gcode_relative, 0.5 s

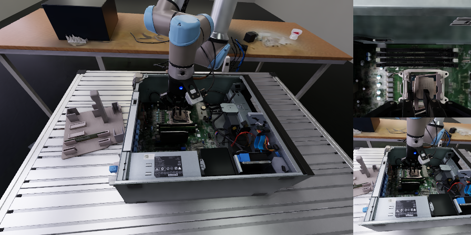R 320 -48 69, 0 0 -100, 1 100 0, 22. Camera 732 -108 506, -65 10 -75, 7 100 7

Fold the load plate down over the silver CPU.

G91 G1 X0.0 Y-7.0 Z-6.5 A0.0 B0.0 C0.0 S22.0
